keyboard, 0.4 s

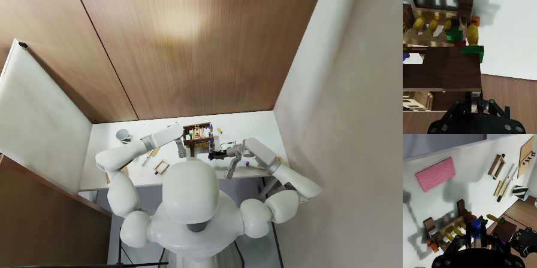R 29 1116 524, -71 69 13, -70 -71 -5, 13. L -135 1113 686, 9 86 50, -99 15 -7, 8. Camera 1298, -2 85 52, 100 3 0

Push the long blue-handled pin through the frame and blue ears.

R> d1 s12 x13 L> x8
